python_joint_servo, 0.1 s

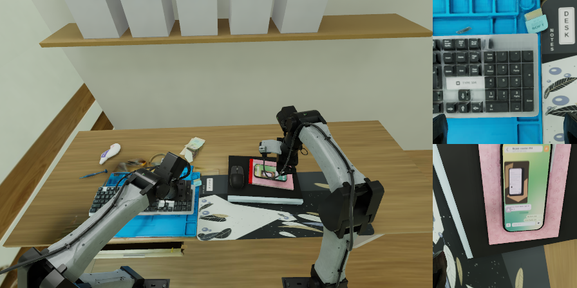R joints 11 113 117 -87 0 -68, 389 -229 191, 12 2 -99, 97 -20 12, 97. L joints -29 79 68 -58 -12 -27, 286 176 166, 42 0 -91, -1 -100 -1, 83. Camera -51 12 806, 66 1 -75, -1 -100 -2
right.servo_j([0.185, 1.980, 2.041, -1.512, 0.002, -1.192])
right.gripper.move(0.097)
left.servo_j([-0.510, 1.376, 1.194, -1.008, -0.205, -0.465])
left.gripper.move(0.083)

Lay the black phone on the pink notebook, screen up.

finish()
